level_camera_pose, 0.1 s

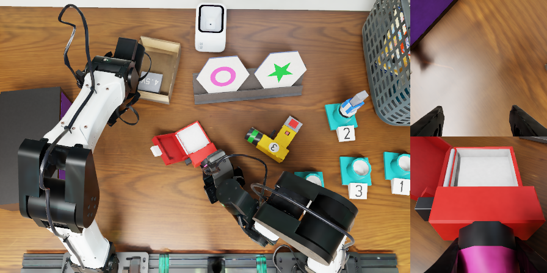R 28 886 227, -45 49 75, 86 -1 52, 37. L -220 792 347, -37 92 13, 61 13 78, 50. Camera 900, 2 94 33, 100 -2 0
R507722307455549575586499552037 L445698337463592513561513578050

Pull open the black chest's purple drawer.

R507722307455549575586499552000 L440698331456589508538511592050
